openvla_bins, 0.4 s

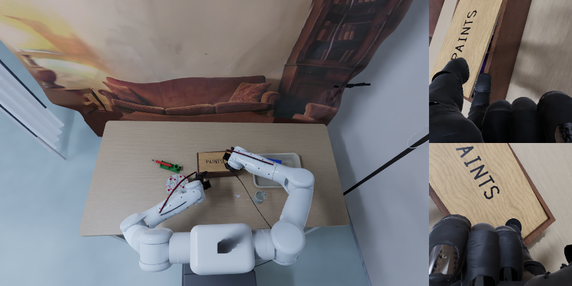R 77 81 1429, -23 -59 77, -9 -78 -62, 79, tips -24 -101 197, -18 -200 203, -6 -135 119, 4 -134 105, 26 -135 103. L -54 178 1396, 35 -75 56, -27 50 83, 24, tips 17 136 190, 19 170 187, -2 143 106, 14 142 90, 39 133 86. Camera 1410, 0 -50 -87

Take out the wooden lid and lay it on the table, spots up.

128 131 133 128 128 128 231 128 128 128 128 128 128 128 128 128 128 128 128 128 128 128 128 128 128 128 128 128 59 128 128 128 128 128 128 128 128 128 128 128 128 128 128 128
